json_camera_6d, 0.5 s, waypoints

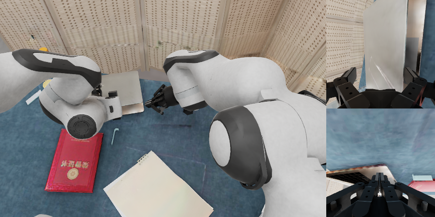R -52 -18 993, -73 24 64, -15 86 -49, 1. L -231 -38 949, -9 -26 96, 12 96 27, 85. Camera 903, 0 -50 -87
{"right": {"position": [-0.052, -0.018, 0.993], "rotation": [0.662, 0.457, 0.594, -0.150, 0.857, -0.493], "gripper": 0.001}, "left": {"position": [-0.231, -0.038, 0.949], "rotation": [0.989, -0.135, 0.056, 0.115, 0.957, 0.267], "gripper": 0.085}}

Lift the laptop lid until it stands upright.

{"right": {"position": [-0.052, -0.018, 0.993], "rotation": [0.661, 0.457, 0.595, -0.149, 0.857, -0.493], "gripper": 0.000}, "left": {"position": [-0.235, -0.071, 0.922], "rotation": [0.989, -0.131, 0.074, 0.102, 0.944, 0.313], "gripper": 0.085}}
